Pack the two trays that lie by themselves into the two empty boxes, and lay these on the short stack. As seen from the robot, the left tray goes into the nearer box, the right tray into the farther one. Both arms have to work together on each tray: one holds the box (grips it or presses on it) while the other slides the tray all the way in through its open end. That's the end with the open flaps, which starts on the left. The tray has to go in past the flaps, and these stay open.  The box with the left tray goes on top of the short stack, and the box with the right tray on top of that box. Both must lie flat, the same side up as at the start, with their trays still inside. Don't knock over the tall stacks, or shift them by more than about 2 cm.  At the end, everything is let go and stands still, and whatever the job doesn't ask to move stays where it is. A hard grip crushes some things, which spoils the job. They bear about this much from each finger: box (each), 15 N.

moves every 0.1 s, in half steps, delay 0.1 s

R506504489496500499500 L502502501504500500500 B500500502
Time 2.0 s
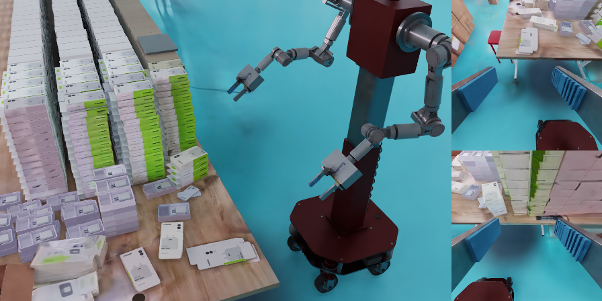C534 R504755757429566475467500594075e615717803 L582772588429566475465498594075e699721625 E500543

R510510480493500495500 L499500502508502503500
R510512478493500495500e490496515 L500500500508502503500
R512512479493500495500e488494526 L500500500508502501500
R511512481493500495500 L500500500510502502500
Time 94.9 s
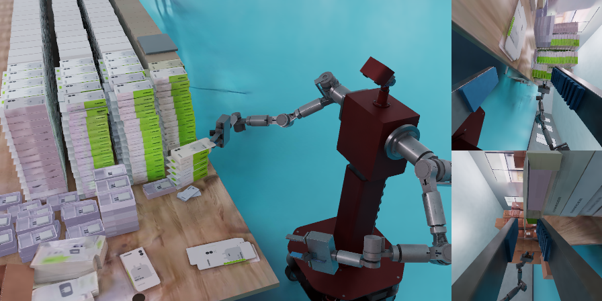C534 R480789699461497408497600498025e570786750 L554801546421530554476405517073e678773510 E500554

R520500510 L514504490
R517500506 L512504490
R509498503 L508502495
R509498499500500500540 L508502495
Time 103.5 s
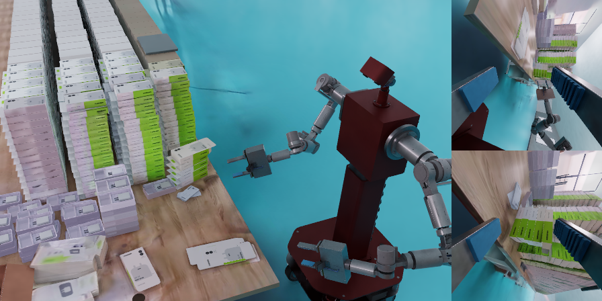C534 R502800664405531499469405503074e604804715 L564804540420529553476404516073e688775511 E500554

Re478496507
hold
hold
hold
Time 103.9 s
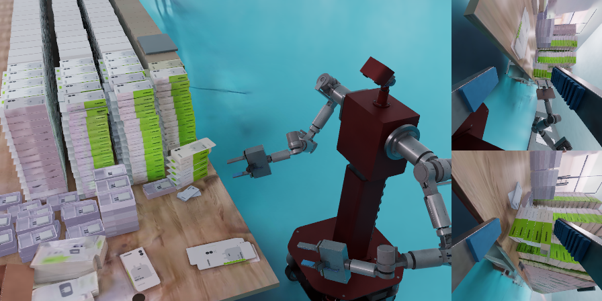C534 R502800663405531499469405500074e601803715 L564804540420529553476404516073e687775510 E500554

B503503498
B508506495
B511508493
B514510491
B515511491
B515511490
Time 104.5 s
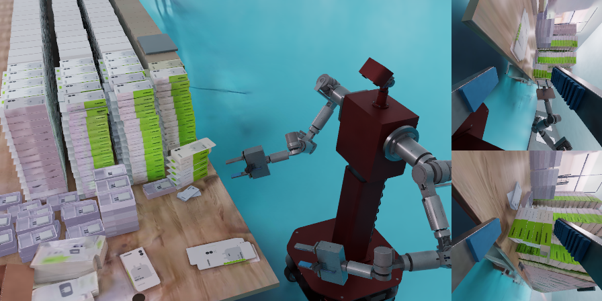C534 R500800662405531500469405500074e600803713 L561804538421529554477404517073e684775508 E500554

B515511490
B515511490
B514511491
B514511491
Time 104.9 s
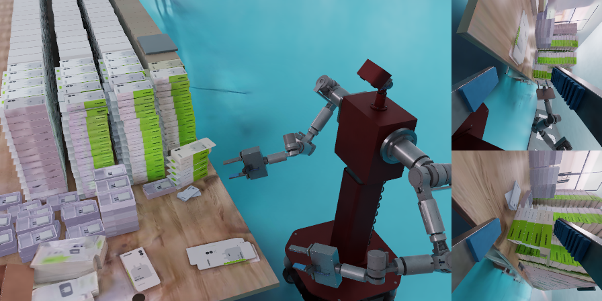C534 R497800661405531502469405501074e598803710 L555804536422529556477404517073e678775503 E500554

B514511491
B515511490
B515511490
B515511490
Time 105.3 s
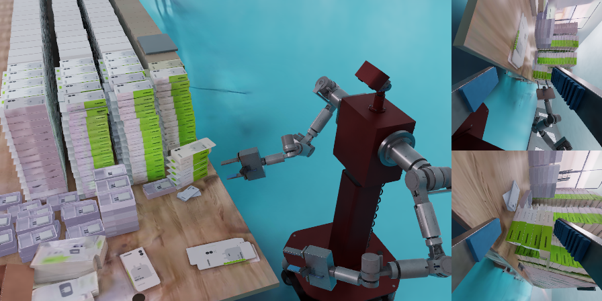C534 R495800660405531504469405501074e596803707 L550804534423529557477404517073e672775498 E500554

B515511490
B514511491
B514511491
B514511491
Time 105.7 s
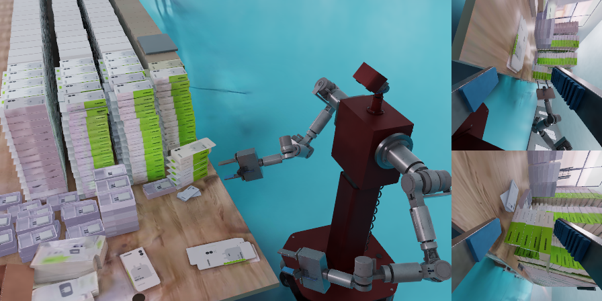C534 R492800660405531506469405502074e595803705 L545804532424529559478404518073e667775494 E500554

B515511491
B515511490
B515511490
B515511490
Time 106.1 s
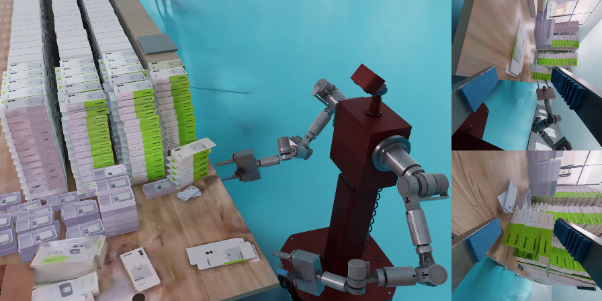C534 R489800659405531508469405502074e593803701 L540804530426529560478404518073e660775489 E500554

B514511491
B514511491
B514511491
B515510491
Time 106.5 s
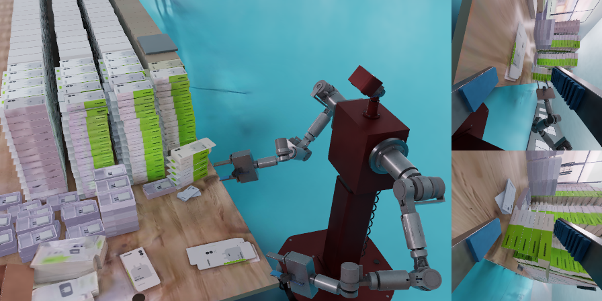C534 R486800658406531510469405503074e591803698 L534804528427529562478404519073e654775485 E500554

B515510490
B515511490
B514511490
B514511490
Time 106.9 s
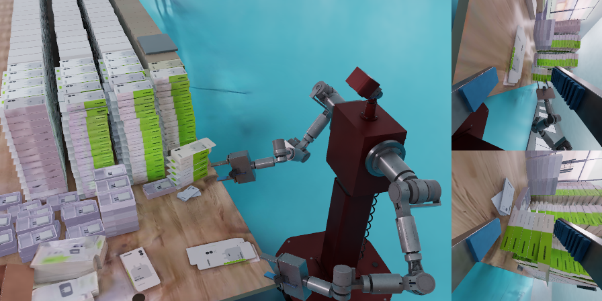C534 R483800657406531512469405504074e589803696 L529804526428529563479404519073e647775481 E500554

B514511491
B514511491
B515511491
B515511490
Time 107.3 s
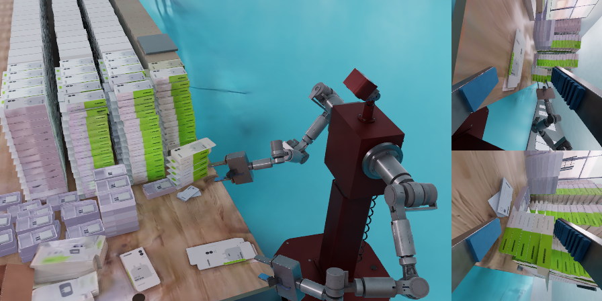C534 R481800656406531514469405504074e587803693 L523804525429529565479404520073e641775477 E500554

B515511490
B515511490
B514511491
B514511491
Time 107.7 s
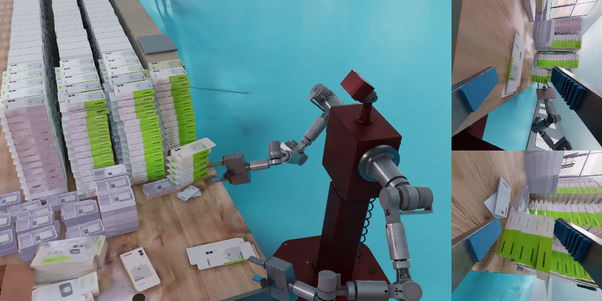C534 R478800656406531516469405505074e585803690 L518804523431529566480404520073e635775473 E500554

B514511491
B514511491
B515511490
B515511490
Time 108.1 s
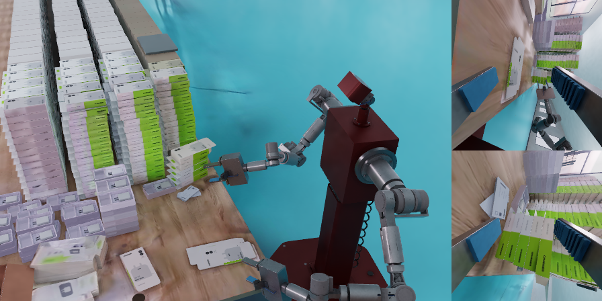C534 R475800655407531517469405506074e582803687 L513804522432529568480404520073e628775470 E500554

B515511490
B514511491
B514511491
B514511491
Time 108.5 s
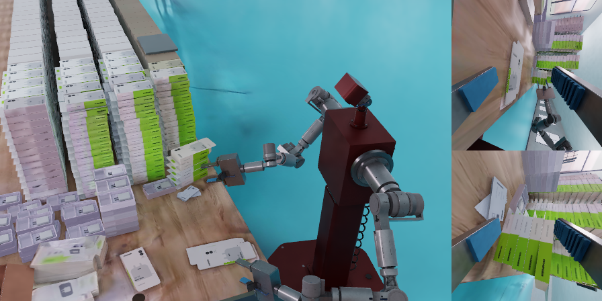C534 R473800655407531519469405506074e580803685 L508804521433529569480404521073e622775466 E500554

B514511490
B515511490
B515511490
B515511491
